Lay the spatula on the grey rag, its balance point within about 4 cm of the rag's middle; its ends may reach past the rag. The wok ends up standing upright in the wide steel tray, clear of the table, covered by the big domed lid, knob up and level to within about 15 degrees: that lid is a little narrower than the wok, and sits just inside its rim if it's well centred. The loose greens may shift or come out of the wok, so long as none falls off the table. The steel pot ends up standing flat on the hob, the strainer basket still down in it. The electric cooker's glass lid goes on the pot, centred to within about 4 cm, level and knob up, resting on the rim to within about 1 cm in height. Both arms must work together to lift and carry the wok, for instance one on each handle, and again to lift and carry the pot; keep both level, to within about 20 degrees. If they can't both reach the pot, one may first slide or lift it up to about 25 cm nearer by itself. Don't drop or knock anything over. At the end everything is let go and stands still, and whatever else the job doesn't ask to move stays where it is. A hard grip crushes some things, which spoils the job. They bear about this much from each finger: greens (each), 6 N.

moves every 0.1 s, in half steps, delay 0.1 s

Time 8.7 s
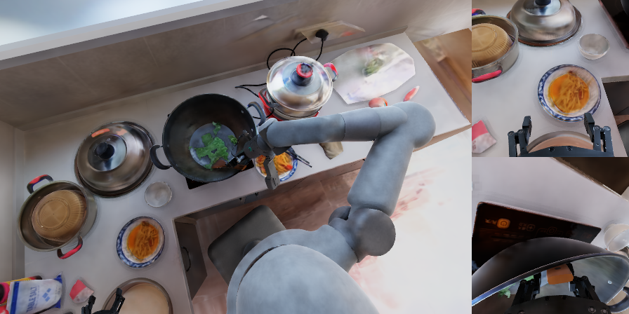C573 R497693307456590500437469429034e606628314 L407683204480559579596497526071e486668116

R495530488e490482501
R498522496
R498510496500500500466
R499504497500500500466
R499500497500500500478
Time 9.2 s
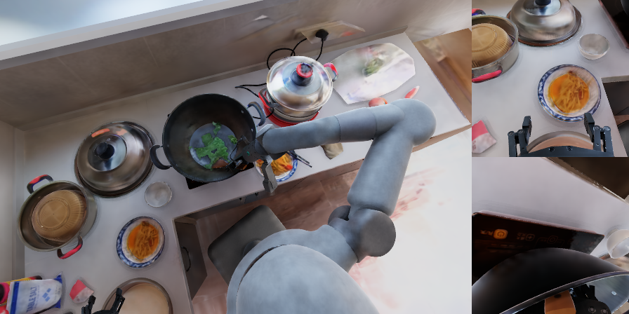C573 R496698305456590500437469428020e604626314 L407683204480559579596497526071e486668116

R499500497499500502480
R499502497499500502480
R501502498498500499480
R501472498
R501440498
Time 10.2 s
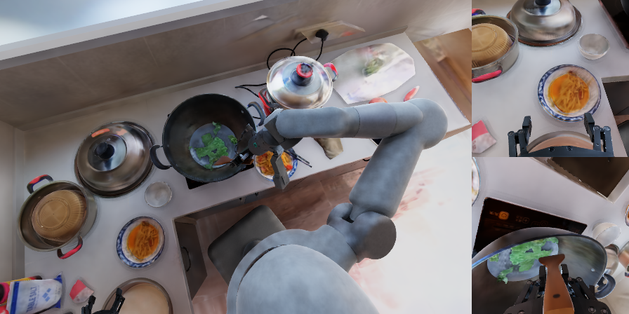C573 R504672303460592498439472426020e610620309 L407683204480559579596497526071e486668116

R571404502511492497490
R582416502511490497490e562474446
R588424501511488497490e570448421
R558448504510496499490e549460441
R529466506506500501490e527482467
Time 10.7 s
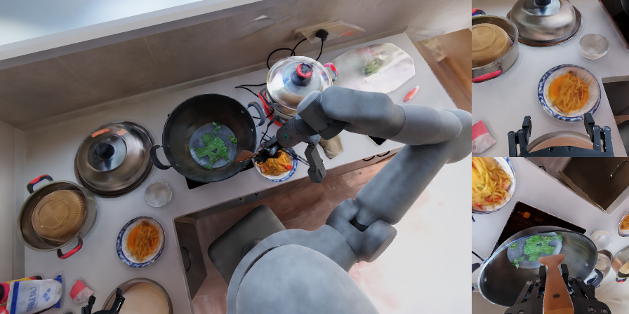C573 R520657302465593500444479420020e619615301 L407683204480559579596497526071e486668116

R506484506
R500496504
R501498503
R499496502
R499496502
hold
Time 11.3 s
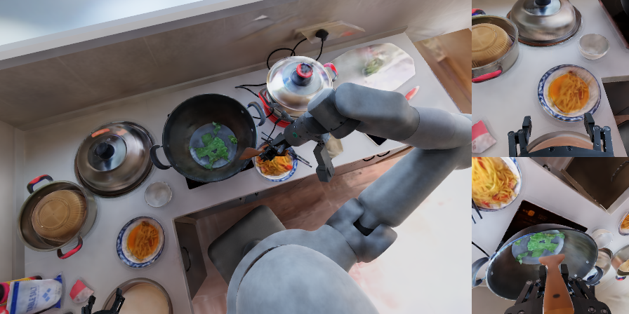C573 R523654302464593502444480420020e623612297 L407683204480559579596497526071e486668116

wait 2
R497498505499502502490e500500500
R493496517494506503490e500498500
R487492534486514508490e498496499
R484490555481522512490e499492497
R484486579477528515490e498490496
R487486604476536516490e495486497
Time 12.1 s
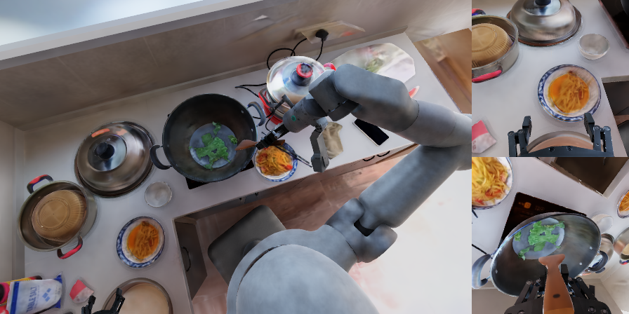C573 R519651313456590496436465432020e622611297 L407683204480559579596497526071e486668116

R499488632477542519490e496486495
R518492655479548520490e497486494
R544494677483554520490e498484492
R573496692488558521490e498482492
R608496699496560519490e499482490
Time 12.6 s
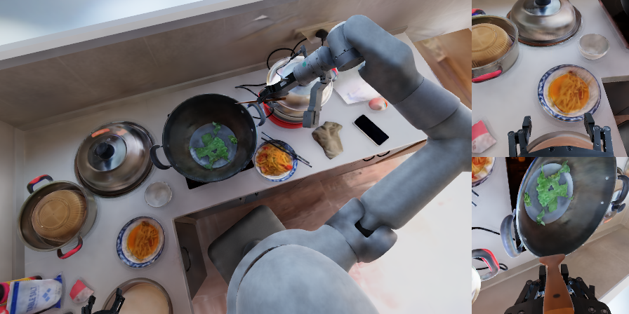C573 R526648354439579505423442471020e622607295 L407683204480559579596497526071e486668116

R643494698503560515490e499484490
R673486686509560512490e499484490
R699478666514560508490e500484488
R716464642518556506490e500484488
R722454612521550501490e499484490
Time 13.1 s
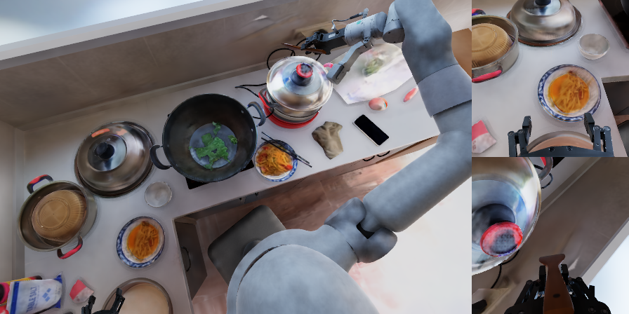C573 R565645396441570540424435504020e622604293 L407683204480559579596497526071e486668116

R716446583521546496490e499486490
R699438557522540494490e500488488
R674438536520532493490e502490489
R643444517517526491490e501492491
R603456507513518494490e501492491
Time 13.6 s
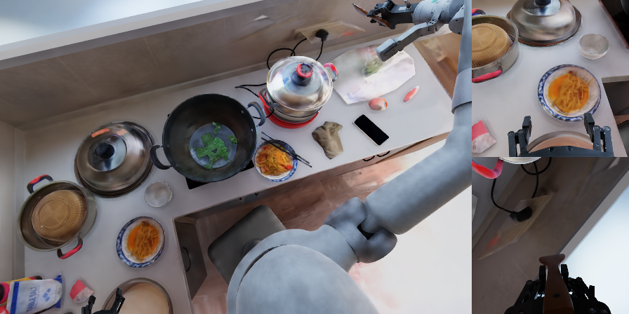C573 R617630413465561571426436519020e622601291 L407683204480559579596497526071e486668116

R559470502509510496490e500494496
R523490500e499498497
R504496500
hold
hold
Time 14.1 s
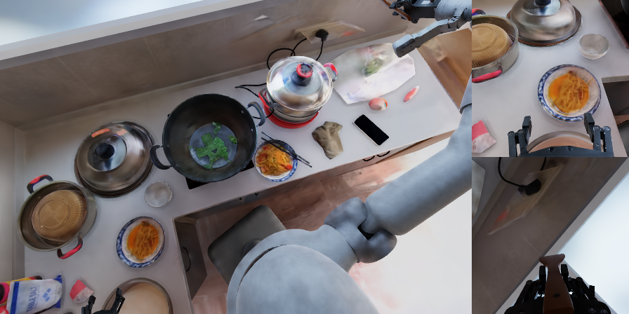C573 R625626413469559575426436520020e622600290 L407683204480559579596497526071e486668116

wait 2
R502502501e499500502
R513508505502504497490e500500500
R528518512504508493490e504502498
R540526514506510490490e506504497
R552534519508510486490e506506497
R562544518510510483490e508508498
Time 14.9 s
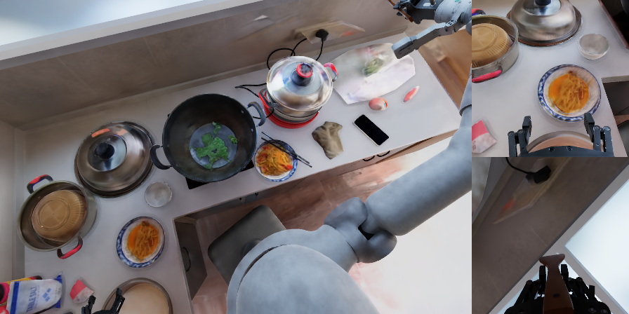C573 R633630417479557580422441521020e623600289 L407683204480559579596497526071e486668116

R567550516512510479490e510508494
R566552514513506475490e511510493
R560556508513500470490e512510495
R552560503515494467490e513510494
R541566494514486464490e514512492
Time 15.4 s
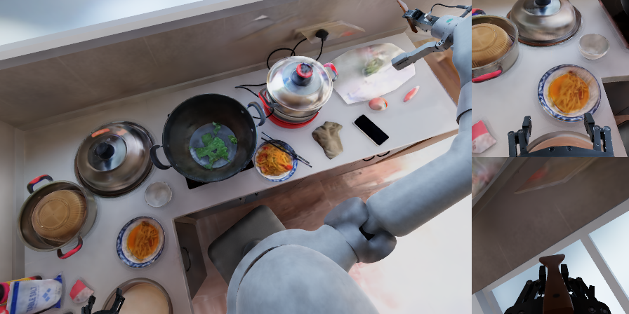C573 R650641420495548588409461516020e625602288 L407683204480559579596497526071e486668116

R524574484511478465490e514512492
R504582474509470466490e513512494
R484594460506462466490e513514494
R465606445502454469490e514514492
R449614428497450470490e514514492
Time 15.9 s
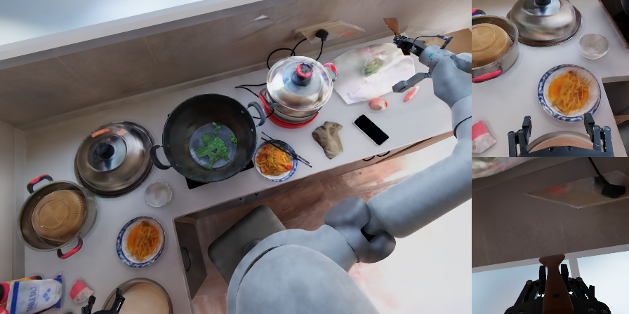C573 R648661413481543588402493483020e628605286 L407683204480559579596497526071e486668116

R439620411494446475490e511512493
R430620391490442482490e511512493
R430622375486442485490e510512494
R430612363486442489490e510512494
R434602356484446495490e510512494
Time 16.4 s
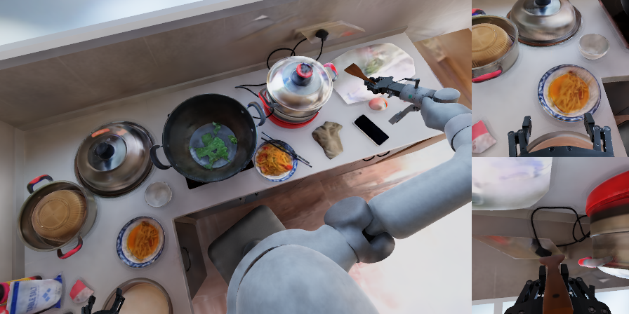C573 R631691384448556565425506435020e631607284 L407683204480559579596497526071e486668116

R441588356483450497490e508510495
R450572364484454500490e506510497
R461556377487460502490e506510497
R469544398489468503490e505508499
R478530424491478504490e503506499
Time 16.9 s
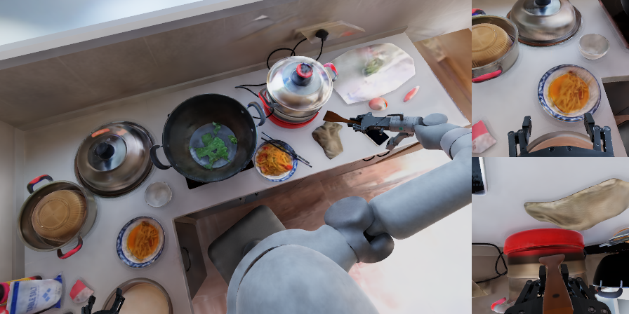C573 R619708350429563532456497410020e632609283 L407683204480559579596497526071e486668116

R487516455495488501490e503504499
R494508483e501502498
hold
hold
hold
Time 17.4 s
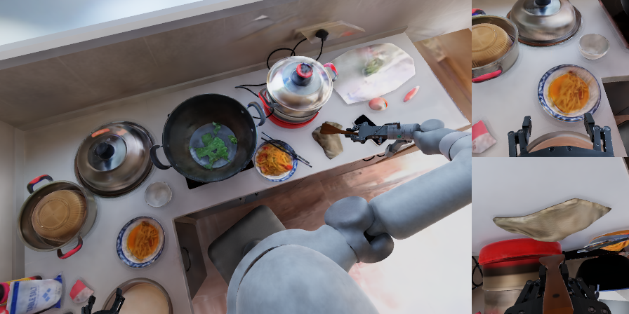C573 R618710345427563527462495408020e633610283 L407683204480559579596497526071e486668116

hold
R500512500
R500524500
R498532499
R498532499
R498532499
R498526499
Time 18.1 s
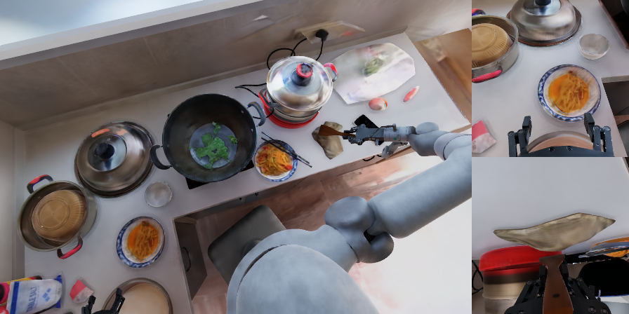C573 R618716345427563527461495408020e633614285 L407683204480559579596497526071e486668116

R499522497
R501516498
R501512498
R501506498500500500524
R501504498500500500524
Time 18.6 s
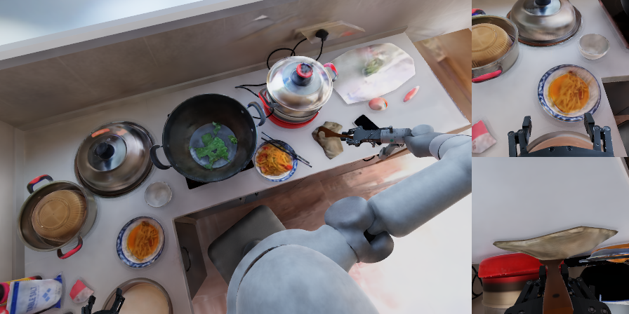C573 R617719345427563527462495408022e633617286 L407683204480559579596497526071e486668116

R501504498497500501520
R500504500497500501505
hold
hold
hold
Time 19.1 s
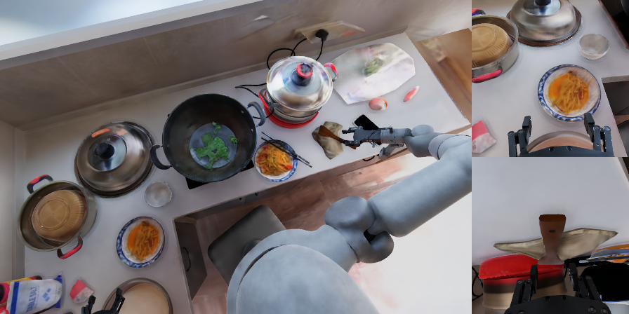C573 R618720345427563527461494408043e633615286 L407683204480559579596497526071e486668116

R498474499
R500448500
R501440498491506499500
R496448495478514498500
R494462494473516498500
R494472494473516498500
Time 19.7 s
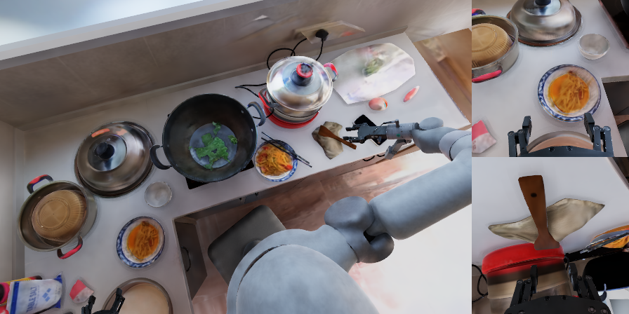C573 R617709344430567523454482413043e632607282 L407683204480559579596497526071e486668116

R493480491470516499500
R493482491470518499500
R495484492470518499500
R495486492470516499500
R494486494472516500500e500492493
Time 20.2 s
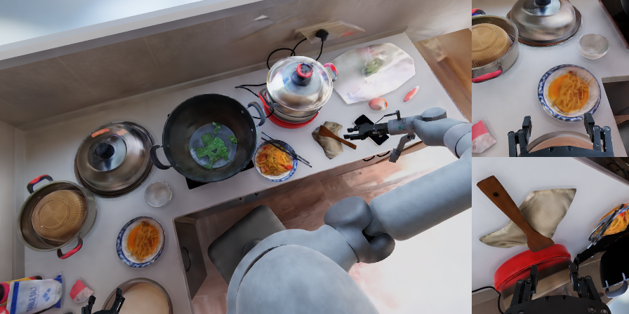C573 R615705342433573515441460430043e629602282 L407683204480559579596497526071e486668116

R495486492473516498500e501494491
R493484496473516498500
R493486496472516500500
R494488494472516500500
R496490495470516499500
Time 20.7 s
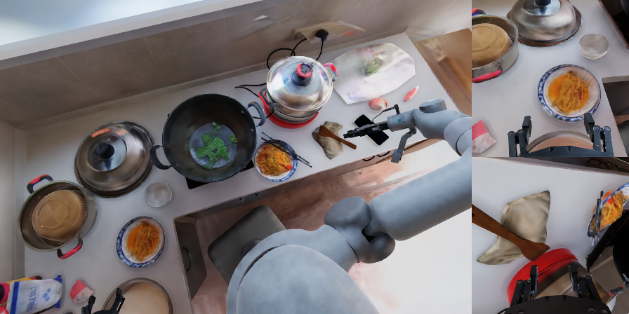C573 R614702339436576505431445452043e628600282 L407683204480559579596497526071e486668116

R497494498482510499500e505504496
Re511504490
R498498503
hold
hold
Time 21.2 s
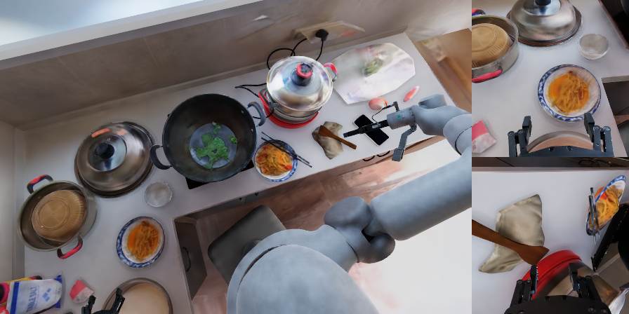C573 R614702339436577502429442460043e628601282 L407683204480559579596497526071e486669117

hold
L498500503e497504501
L487500513505496499500e491514507
L474500529513492498500e483528513
L465500544518490497500e472540523
L458498559522490494500e461548530
L453498572523490493500e451554540
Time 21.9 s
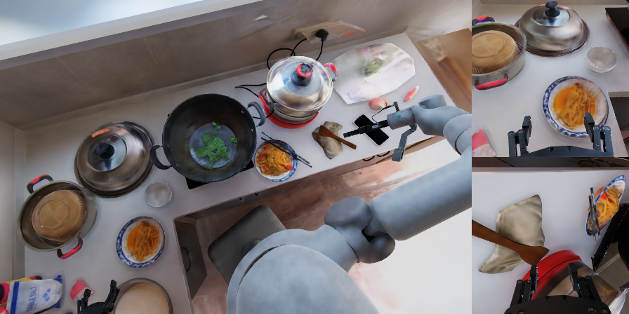C573 R614702339436577502429442460043e628601282 L400683212475550583594492533071e480675121

L450498584521488492500e442556547
L450496596518490492500e434554556
L455494604517492491500e427548564
L458490610512494491500e424540569
L466488612506496494500e421530572
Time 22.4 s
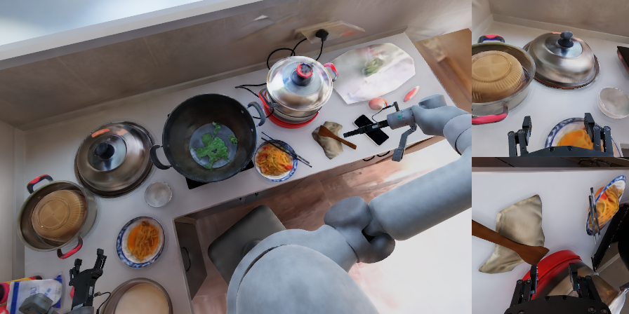C573 R614702339436577502429442460043e628601282 L387684235470540586589479541071e465687135

L471484613502496497500e421520574
L476482607498498499500e424508574
L479478599494500503500e425498572
L481476587490498506500e429488565
L484474574489498507500e438482558
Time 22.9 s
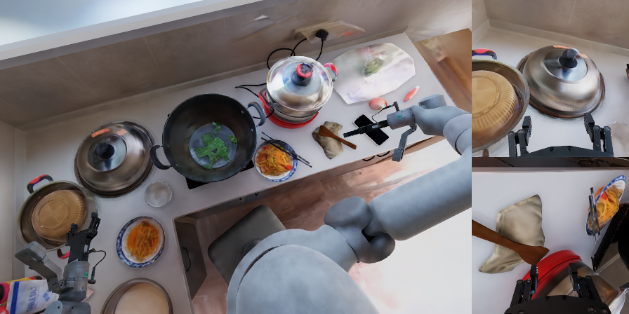C573 R614702339436577502429442460043e628601282 L380681260466544583587480545071e447689151

L486476559488498509500e444478551
L486476547487498511500e453476544
L489478535488498509500e461476535
L490482524491498507500e471480525
L493488512494498506500e485488514
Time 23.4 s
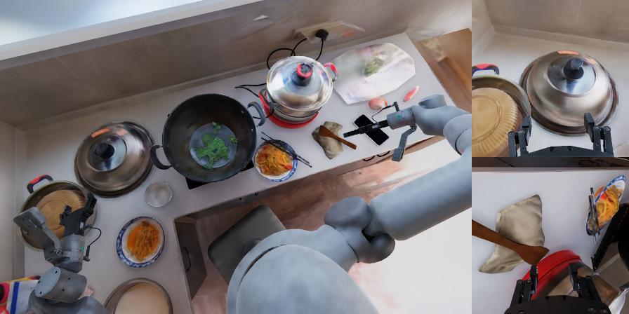C573 R614702339436577502429442460043e628601282 L377676271461550577587492549071e436685161

L497494505e494496506
hold
hold
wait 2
L494504506501498498500e500500504
L481516524504494493500e495504525
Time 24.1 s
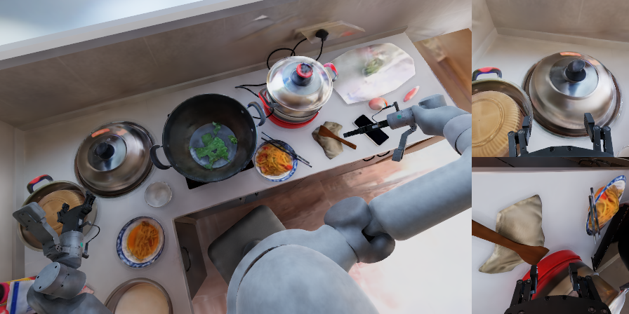C573 R614702339436577502429442460043e628601282 L376676271460551576586493550071e434684166

L468530551505488487500e494510554
L465544579503484483500e489510582
L470550606501482482500e487502604
L482552624497482485500e489492621
L497546635491482488500e490476631
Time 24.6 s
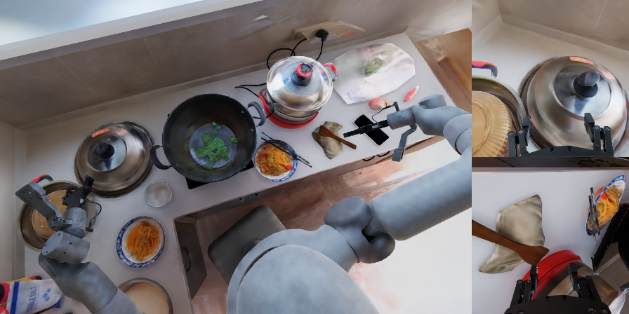C573 R614702339436577502429442460043e628601282 L367688291455556569575482563071e432683184

L513530635486484492500e492460635
L521510622481484500500e497446626
L522494601480486507500e503440613
L518480576482488510500e508442593
L512474551485488510500e508450570
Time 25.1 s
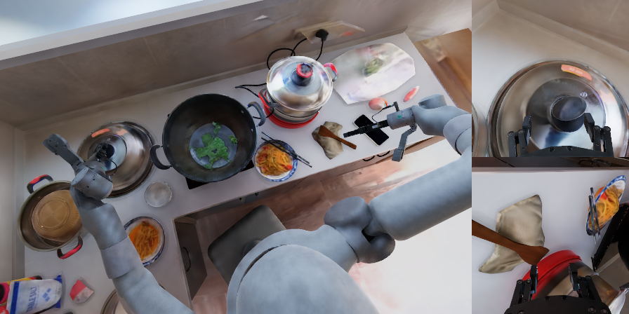C573 R614702339436577502429442460043e628601282 L370692317445565552565495576071e432674211

L508480530490494508500e505466542
L505488515e503486518
L501496503
L501498503
hold
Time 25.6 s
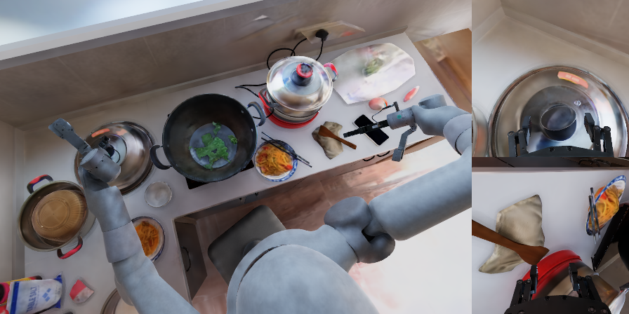C573 R614702339436577502429442460043e628601282 L371689321441566547562500578071e433668218

hold
hold
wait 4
L499512502500496500500
L499524502
L501534503500494500500
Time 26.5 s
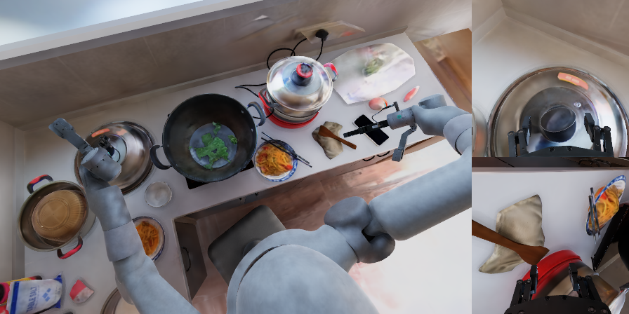C573 R614702339436577502429442460043e628601282 L371690322440565547561500579071e433669219

L500538500498494499500
L503538502498496499500
L502536501498494499500
L502526501
L498522503
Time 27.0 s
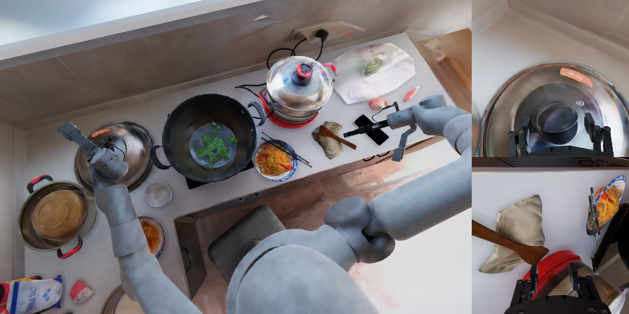C573 R614702339436577502429442460043e628601282 L371698322438566543557500582071e435670220

L490524506
L489528507
L489526507
L491522507
L495510504500500500460
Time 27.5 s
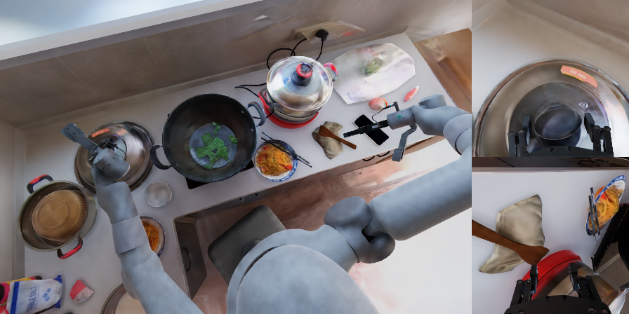C573 R614702339436577502429442460043e628601282 L368704324438566543557500582071e436670222

L497504501500500500460
L498500499500500500460
L500500500500500500460
L500500500500500500460
L501456498
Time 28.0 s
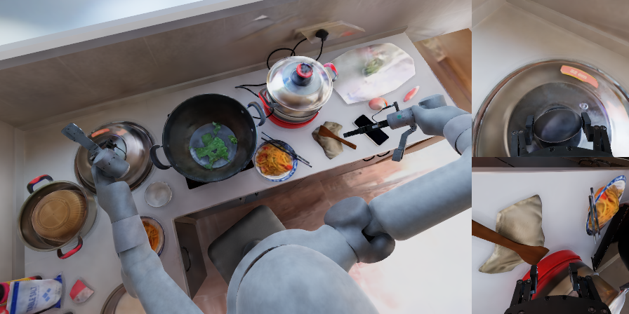C573 R614702339436577502429442460043e628601282 L368704324438566543557500582063e436668223

L501410498
L505380512503504502490
L514380524505506503490
L527390530503508502490
L534390536503508502490
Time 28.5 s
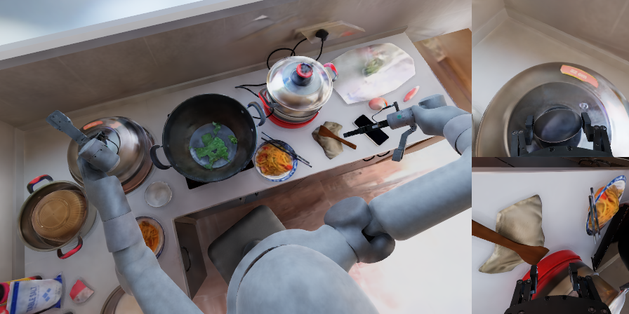C573 R614702339436577502429442460043e628601282 L371683327440567545560501580063e435661226

L536390537503510502490
L537394536502510501490
L533394534502510501490e505426524
L535392535503510502490e506420522
L517428519502504504490
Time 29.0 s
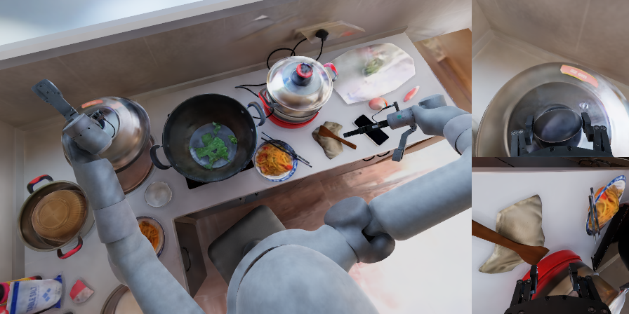C573 R614702339436577502429442460043e628601282 L380658335445566550567500574063e437648233

L506470506
hold
hold
L500496500
L500496500
L498496499
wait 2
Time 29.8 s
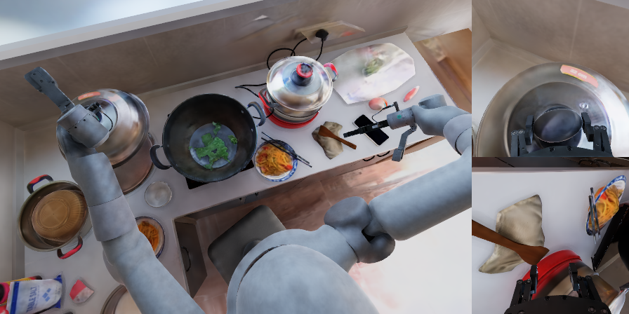C573 R614702339436577502429442460043e628601282 L381655336444566551567500574063e437644234

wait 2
L509488508502504501490e500496500
L536462521507512504490e495492497
L577428539515522506490e489486491
L618404549518534508490e485478486
L656404546517544510490e482474483
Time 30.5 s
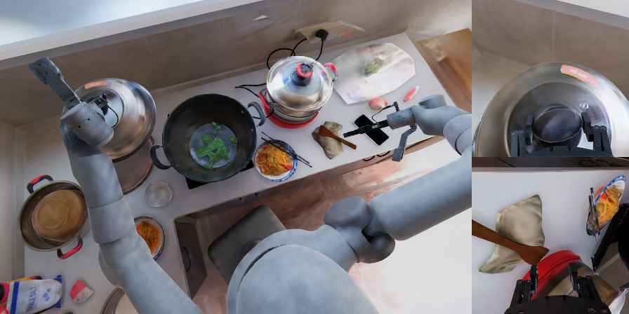C573 R614702339436577502429442460043e628601282 L396643343452560564578495562063e435641232

L691424534514550511490e482472480
L718460513506554510490e481472477
L724498486495556509490e481472477
L713532461489554507490e482472475
L685556442485548505490e482476475
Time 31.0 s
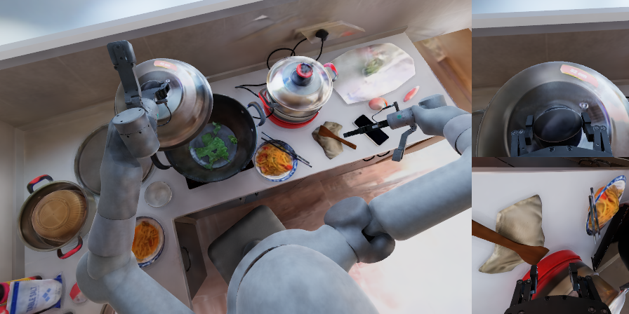C573 R614702339436577502429442460043e628601282 L452637344487557581598498518063e431635227

L649568432482538503490e485480477
L606560439483528501490e489484484
L558538460490516501490e494490490
L516514484e497496494
hold
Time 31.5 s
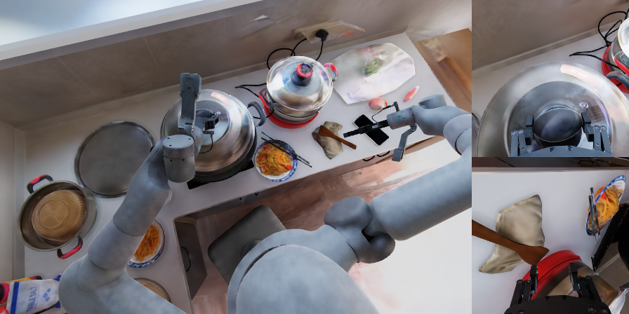C573 R614702339436577502429442460043e628601282 L477649331504566575600500495063e429631223

L496498502
L498498503
L498498503
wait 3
L500512500
L500524500
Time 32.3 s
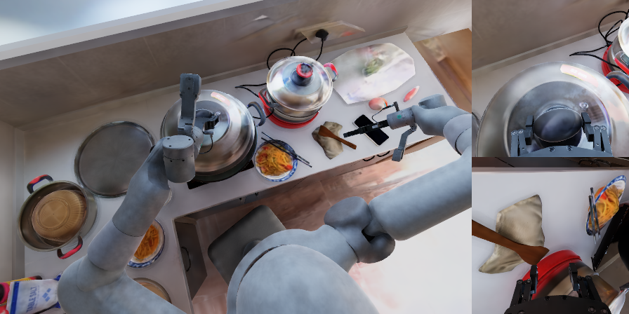C573 R614702339436577502429442460043e628601282 L476649332503565576600500496063e428632223

L498534499
L497534498
L498534499
L498524499
L498524499
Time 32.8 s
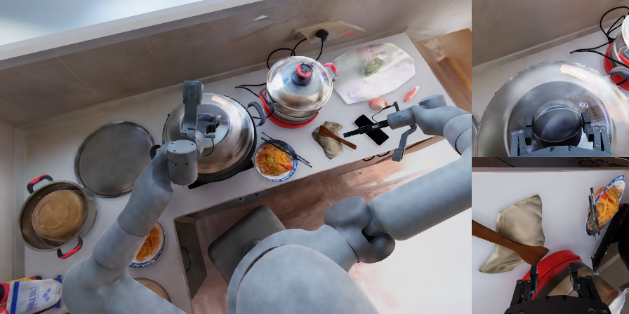C573 R614702339436577502429442460043e628601282 L476656332504565575600500496063e428636223

L498528499
L499536497
L499534497
L498534499
L498524499
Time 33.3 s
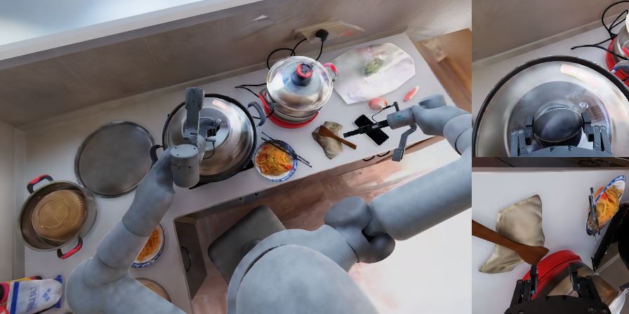C573 R614702339436577502429442460043e628601282 L476663332503565576600500496063e427639222

L498520499
L498516499
L499516497
L497514498
L496510500499500502514
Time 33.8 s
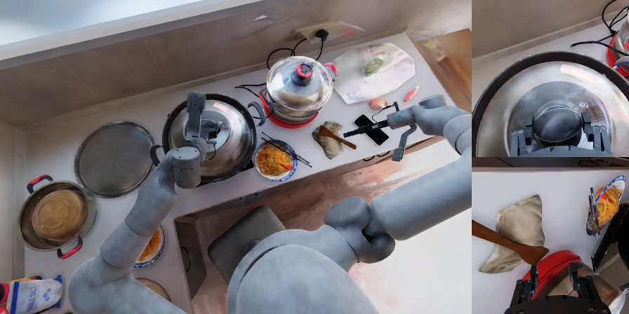C573 R614702339436577502429442460043e628601282 L477666332504565576600499495063e427641222

L494506499499498502509
L494504499499498502507
L498506499
L499506497
L499506497
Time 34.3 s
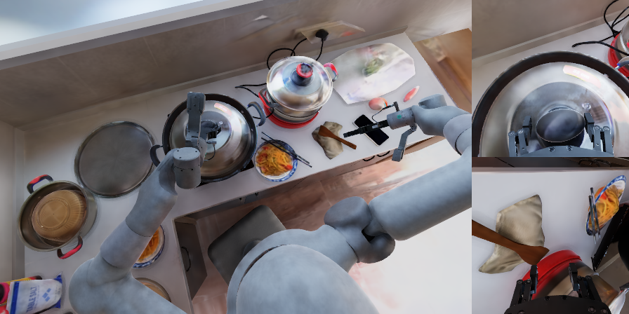C573 R614702339436577502429442460043e628601282 L476666332503565576600500496070e427640221

L499506497
L499478486
L499450474
L493414468504498500482
L489402463507496500482
L481396465513492501488
L474398466517488503500
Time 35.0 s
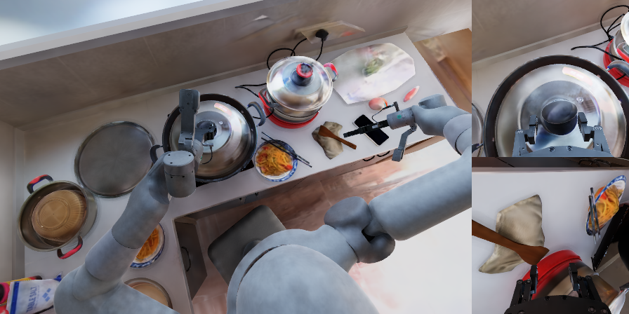C573 R614702339436577502429442460043e628601282 L474648324501563577600500499053e425632216

L467404469522482502500e486446457
L462408473525478501500e486448452
L458422477526478504500
L459432483526478504500
L460442486527476502500
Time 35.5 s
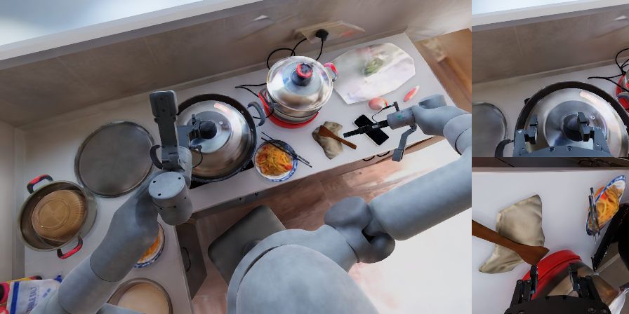C573 R614702339436577502429442460043e628601282 L464627317484545588598500518053e422623208

L461446487527478502500e497474473
L462452489525478501500e497470473
L458454492526476504500
L480476495515488502500
L497496498e500492493
